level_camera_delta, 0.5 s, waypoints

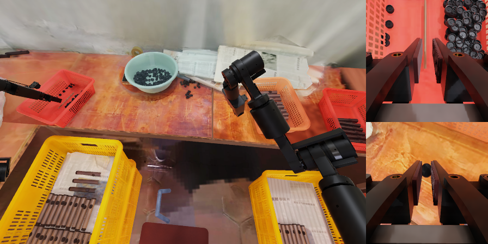R 264 665 472, 36 89 29, 45 11 -89, 12. L -666 691 568, 17 89 43, 93 0 -37, 13. Camera 751, 0 85 53, 100 0 0

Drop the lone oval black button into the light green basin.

R385455550532437484497 L501413475500500500501
